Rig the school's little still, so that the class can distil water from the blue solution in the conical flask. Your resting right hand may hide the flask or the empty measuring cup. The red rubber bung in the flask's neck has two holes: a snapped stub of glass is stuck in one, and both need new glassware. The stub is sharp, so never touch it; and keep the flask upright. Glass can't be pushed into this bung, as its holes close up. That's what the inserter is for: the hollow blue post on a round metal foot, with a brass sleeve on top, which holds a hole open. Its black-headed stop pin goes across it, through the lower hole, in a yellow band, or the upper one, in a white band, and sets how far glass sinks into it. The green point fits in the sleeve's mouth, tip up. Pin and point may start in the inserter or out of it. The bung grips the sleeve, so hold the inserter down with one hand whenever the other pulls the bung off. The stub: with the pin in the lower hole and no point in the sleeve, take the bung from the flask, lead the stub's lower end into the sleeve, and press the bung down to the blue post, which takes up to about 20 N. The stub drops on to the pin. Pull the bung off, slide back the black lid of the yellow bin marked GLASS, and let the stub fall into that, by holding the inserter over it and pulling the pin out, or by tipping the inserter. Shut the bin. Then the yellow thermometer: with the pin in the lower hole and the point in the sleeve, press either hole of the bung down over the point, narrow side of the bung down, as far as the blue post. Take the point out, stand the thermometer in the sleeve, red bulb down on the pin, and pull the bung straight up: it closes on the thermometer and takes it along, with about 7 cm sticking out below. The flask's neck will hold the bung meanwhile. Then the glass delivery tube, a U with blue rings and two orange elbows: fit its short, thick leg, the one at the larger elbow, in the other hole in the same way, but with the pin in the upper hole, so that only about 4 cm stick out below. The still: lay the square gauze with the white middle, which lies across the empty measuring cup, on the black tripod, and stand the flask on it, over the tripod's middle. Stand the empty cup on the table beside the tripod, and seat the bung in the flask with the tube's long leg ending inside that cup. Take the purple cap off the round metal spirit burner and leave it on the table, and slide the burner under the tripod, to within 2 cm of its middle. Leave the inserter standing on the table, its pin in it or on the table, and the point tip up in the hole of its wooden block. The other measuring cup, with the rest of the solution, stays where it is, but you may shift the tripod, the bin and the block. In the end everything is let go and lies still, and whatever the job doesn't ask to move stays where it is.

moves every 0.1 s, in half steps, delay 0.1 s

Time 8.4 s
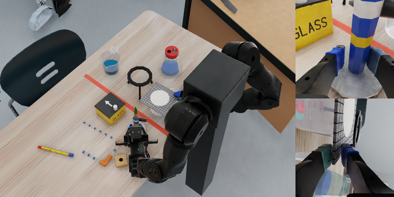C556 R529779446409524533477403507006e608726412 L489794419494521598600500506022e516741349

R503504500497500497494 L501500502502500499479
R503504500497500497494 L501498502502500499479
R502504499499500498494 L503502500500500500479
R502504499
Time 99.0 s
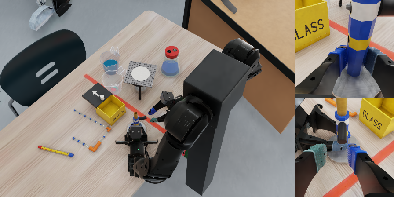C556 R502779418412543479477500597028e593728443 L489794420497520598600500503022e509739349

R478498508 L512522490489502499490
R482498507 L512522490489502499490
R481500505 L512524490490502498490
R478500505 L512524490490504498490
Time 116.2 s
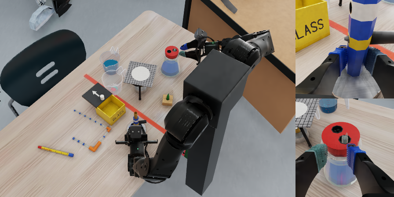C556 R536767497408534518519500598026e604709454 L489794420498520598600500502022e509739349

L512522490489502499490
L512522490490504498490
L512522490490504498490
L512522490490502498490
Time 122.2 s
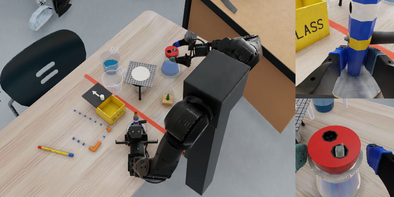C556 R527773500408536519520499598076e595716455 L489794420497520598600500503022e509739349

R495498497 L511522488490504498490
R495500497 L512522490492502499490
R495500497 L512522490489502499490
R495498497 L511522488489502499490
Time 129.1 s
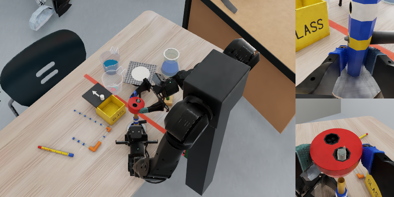C556 R489752414415510448448499585061e586728448 L489794420498520598600500502022e509739349

R499510496 L511522488489502499490
R499506496 L512522490490502498490
R500498497 L512522490490504498490
L511522488490502498490
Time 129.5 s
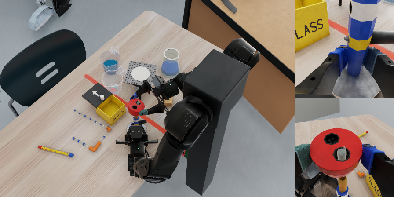C556 R489753414414510449449499586061e586728447 L489794420497520598600500503022e509739349

L511522488489502499490
L511522488489504499490
L512522490490504498490
L511522488490502498490
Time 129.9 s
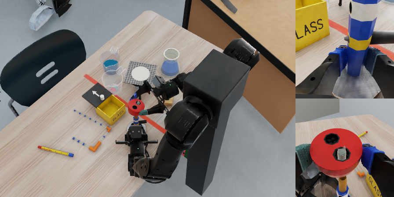C556 R489753414414510450449499586061e586728447 L489794420498520598600500503022e509739349

L511522488492502499490
L511522488489502499490
L512522490489504499490
L512522490490504498490
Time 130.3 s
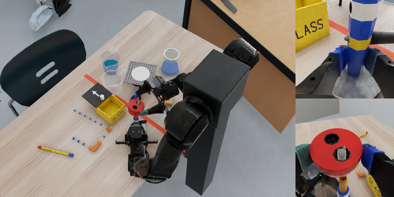C556 R489753413414509450449499586061e586728447 L489794420497520598600500503022e509739349

L512522490490504498490
L511522488489502499490
L511522488489502499490
L512522490490504498490
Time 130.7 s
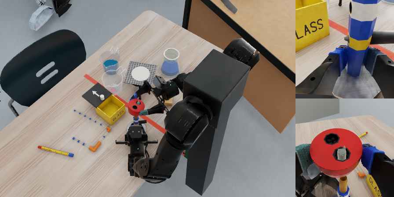C556 R489753413414509450449499586061e586728447 L489794420497520598600500503022e509739349

L512522490490504498490
L511522488489502499490
L511522488489502499490
L512522490490502498490
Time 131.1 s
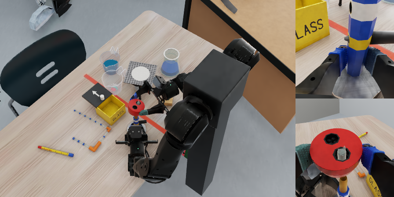C556 R489753413414509450449499586061e586728447 L489794420498520598600500503022e509739349

L511522488490504498490
L511522488490504498490
L511522488490502498490
L511522488489502499490
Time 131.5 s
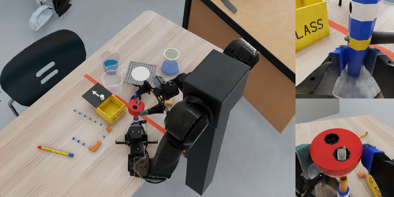C556 R489753413414509450449499586061e586729447 L489794420498520598600500502022e509739349

R494510499500502500490 L511522488489502499490
R489520499500504500490 L512522490490502498490
R490524498 L512522490490502498490
R497522497499504498490 L511522488490502498490
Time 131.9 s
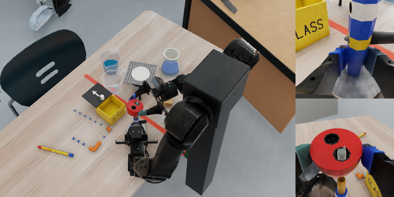C556 R488755413413508451451499587061e585729446 L489794420498520598600500502022e509739348

R500516500 L511522488490502498490
R500514497 L512522490490502498490
R503514500 L511522488490502498490
R504514499500502500490 L511522488490504498490
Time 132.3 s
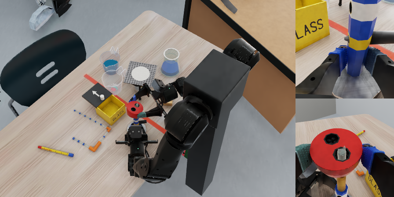C556 R488757414412507453452499588061e584730445 L489794420498520598600500503022e509739349

R507514502 L511522488490502498490
R509516505 L511522488489502499490
R512518506 L512522490489502499490
R512516506 L512522490490504498490
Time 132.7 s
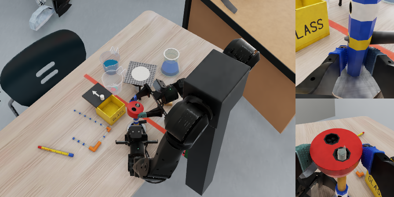C556 R489757414412505453453499588061e585730445 L489794420497520598600500503022e509739349

R501514504506500485490 L512522490490504498490
R493508503511500478490 L510522490492502499490
R490504503512498480490 L510522490490502498490
R492500506508500488490 L512522490489502499490
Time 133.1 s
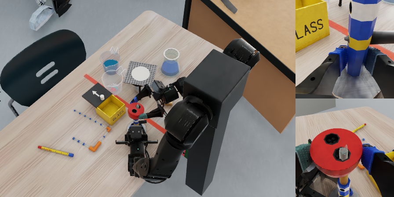C556 R488759413413518453453500588061e585730446 L489794420498520598600500503022e509739349

R490500503508500488490 L511522488489502499490
R489502499509500482490 L511522488490504498490
R485502497510500481490 L511522488490504498490
R489498499507500489490 L511522488489502499490
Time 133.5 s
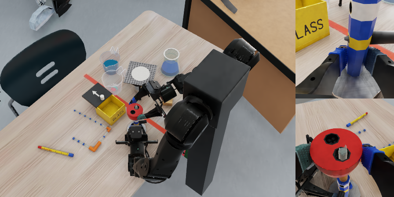C556 R487761413416531455453501588061e584729447 L489794420498520598600500502022e509739349

R493494501 L511522488489502499490
R494494502 L512522490490504498490
R494494502 L512522490490504498490
R494496502 L511522488489502499490
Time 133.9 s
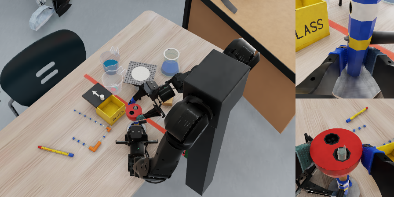C556 R487761413417533455453501588061e583729447 L489794420498520598600500502022e509739349

R496496501 L511522488489502499490
R496496501 L512522490490502498490
R496496501 L511522488490504498490
R496496501 L511522488490504498490
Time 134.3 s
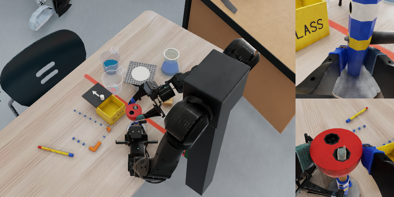C556 R487761413417533455453501588061e583729447 L489794420498520598600500502022e509739349

R496496501 L510522490490502500490
R496496501 L510522490489502499490
R496496501 L512522490490502498490
R497496500 L511522488490502498490
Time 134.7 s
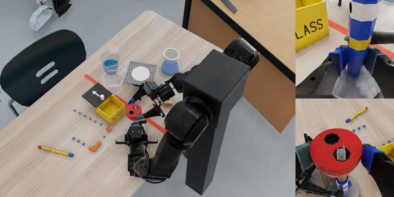C556 R486761413417533455453501588061e583729447 L489794420498520598600500502022e509739349

R497496500 L511522488490502498490
R497496500 L511522488490502498490
R498496501 L511522488490502498490
R497496500 L510522490490502498490
R497496500 L511522488490502498490
L510522490489502499490
L510522490489502499490
L511522488490502498490
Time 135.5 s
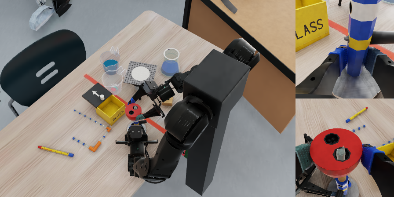C556 R486761413417533455453500588061e583729447 L489794420498520598600500502022e509739349

L511522488490502498490
R499502498 L512522490490502498490
R502508496501500502490 L511522488490502498490
R503514497 L511522488490502498490
R506518495 L511522488490502498490
R509524498 L512522490489502499490
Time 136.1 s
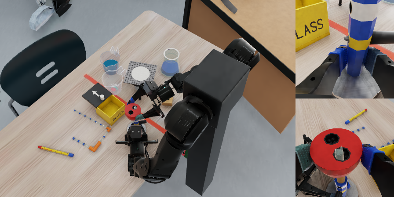C556 R486761413416531455453499588061e583730447 L489794420498520598600500502022e509739349

R510528500503500495490 L512522490489502499490
R511532501504502492490 L512522490492504499490
R514532501502502490490 L512522490492504499490
R517538505503502487490 L512522490489504499490
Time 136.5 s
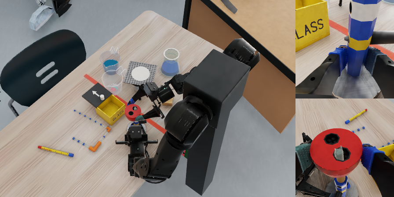C556 R486762413416530455453499588061e582730446 L489794420497519598600500503022e509739349

R519544505504502486490 L512522490489504499490
R522552505506500485490 L512522490489504499490
R525558505506500482490 L512522490489502499490
R529564507508500478490 L512522490489502499490
